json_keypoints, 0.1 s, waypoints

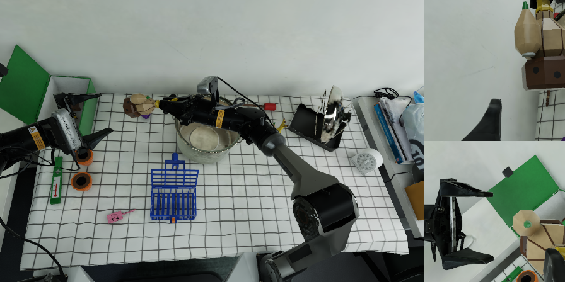R 391 -2 301, 36 92 -13, 76 -37 -53, 15. L 368 151 288, 53 -83 -20, -61 -21 -76, 84. Camera -1 12 864, 44 -19 -88, -10 -98 16
{"right": {"points": [347.7, -112.5, 317.6, 377.3, 4.9, 310.6, 403.7, -8.0, 292.3]}, "left": {"points": [304.7, 250.4, 311.7, 336.2, 140.4, 248.5, 399.8, 162.2, 327.5]}}

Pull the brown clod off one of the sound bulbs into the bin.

{"right": {"points": [345.9, -112.7, 320.2, 382.2, 1.7, 310.8, 397.4, -5.7, 300.2]}, "left": {"points": [303.1, 249.4, 312.6, 335.6, 139.9, 248.5, 400.0, 162.6, 328.7]}}
